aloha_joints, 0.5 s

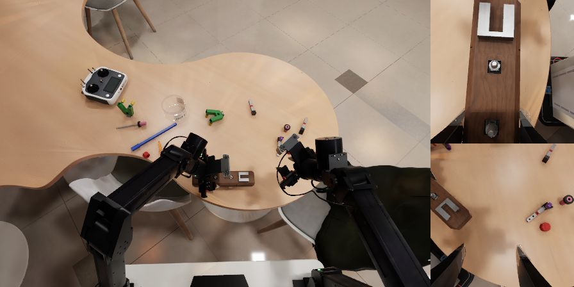R joints 5 77 64 -41 -19 -26, 348 -220 170, 49 37 -79, 60 -80 0, 54. L joints -33 115 87 -42 26 55, 348 1 58, -1 -52 -85, -100 2 0, 52. Camera 48 6 877, 48 -1 -88, -3 -100 -1
[-0.579, 1.999, 1.514, -0.731, 0.447, 0.965, 0.59, 0.085, 1.340, 1.121, -0.718, -0.330, -0.452, 0.62]

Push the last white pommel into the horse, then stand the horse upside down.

[-0.577, 2.015, 1.490, -0.695, 0.453, 0.965, 0.46, 0.085, 1.340, 1.121, -0.718, -0.330, -0.452, 0.62]
